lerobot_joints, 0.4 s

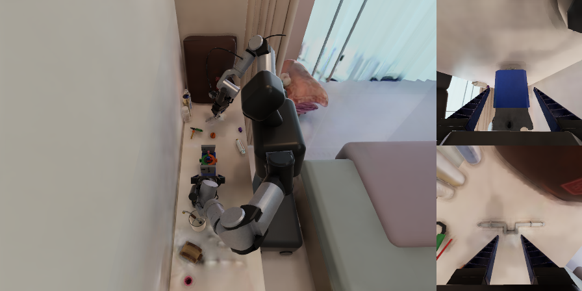R joints -22 -120 44 -139 -64 51 18, 245 -430 41, 25 -27 -93, -76 -65 -1, 51. L joints 90 139 75 -124 141 20 -16, 290 51 65, 2 -71 -71, 100 3 1, 103. Camera 231 654 1118, 1 -61 -79, -100 -1 0
{"right_j1.pos": -22.4, "right_j2.pos": -119.5, "right_j3.pos": 43.7, "right_j4.pos": -139.1, "right_j5.pos": -64.0, "right_j6.pos": 50.9, "right_j7.pos": 17.7, "right_grip.pos": 50, "left_j1.pos": 89.7, "left_j2.pos": 138.7, "left_j3.pos": 74.8, "left_j4.pos": -123.7, "left_j5.pos": 140.9, "left_j6.pos": 19.8, "left_j7.pos": -16.0, "left_grip.pos": 99}

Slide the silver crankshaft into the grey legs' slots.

{"right_j1.pos": -20.5, "right_j2.pos": -113.5, "right_j3.pos": 44.8, "right_j4.pos": -135.1, "right_j5.pos": -59.1, "right_j6.pos": 52.3, "right_j7.pos": 18.0, "right_grip.pos": 48, "left_j1.pos": 90.9, "left_j2.pos": 147.7, "left_j3.pos": 72.4, "left_j4.pos": -120.6, "left_j5.pos": 139.3, "left_j6.pos": 13.1, "left_j7.pos": -18.0, "left_grip.pos": 82}
